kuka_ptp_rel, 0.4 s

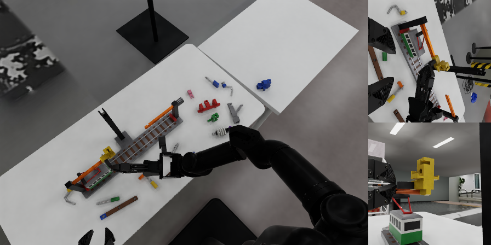R joints 130 -158 -80 -65 -156 -7 44, 566 82 150, 66 74 10, 5 8 -100, 0. L joints -42 104 -70 -142 81 10 8, 394 227 270, 67 -49 -56, -59 -81 1, 38. Camera 242 6 1053, 28 -27 -92, -69 -72 0

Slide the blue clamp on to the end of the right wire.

R: PTP_REL {A1 0.44, A2 2.12, A3 0.10, A4 -3.36, A5 0.61, A6 -1.48, A7 -0.13}
L: GRIP(38.2)
